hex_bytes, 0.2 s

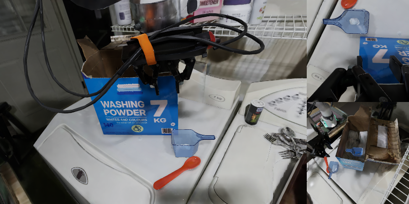R 20 219 372, 9 98 19, -100 8 6, 44. Camera 446, -5 57 82, 100 8 0

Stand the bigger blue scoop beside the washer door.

89E7F18C68387B37EA772
